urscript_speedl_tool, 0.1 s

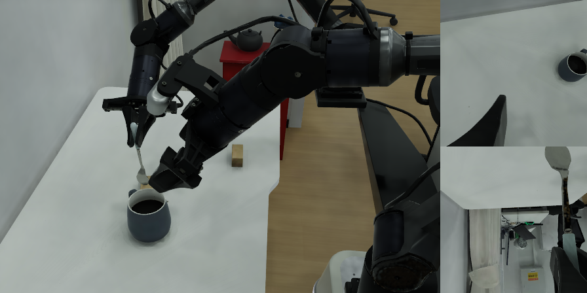R -162 515 692, -7 54 -84, 99 -3 -11, 9. L -61 379 473, -62 75 21, 30 -2 95, 99. Camera 755, 0 61 79, 100 0 0

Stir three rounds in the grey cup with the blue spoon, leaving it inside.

speedl(in_tool([0.069, 0.003, 0.076, 0.04, 0.10, -0.01]), a=5) # right
rq_move(255) # right
speedl(in_tool([0.000, 0.000, 0.000, 0.00, 0.00, 0.00]), a=5) # left
rq_move(0) # left
